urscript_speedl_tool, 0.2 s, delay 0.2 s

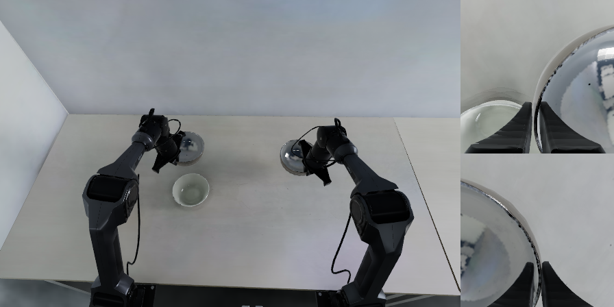R 256 817 476, -5 100 7, 38 9 -92, 6. L -207 820 526, 7 99 8, 49 -11 87, 6. Camera 936, -1 83 56, 100 1 0

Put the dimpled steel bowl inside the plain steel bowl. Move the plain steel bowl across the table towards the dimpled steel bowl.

speedl(in_tool([-0.002, -0.003, 0.001, 0.00, 0.00, 0.00]), a=5) # right
rq_move(255) # right
speedl(in_tool([-0.102, 0.014, 0.002, -0.01, -0.04, 0.22]), a=5) # left
rq_move(255) # left
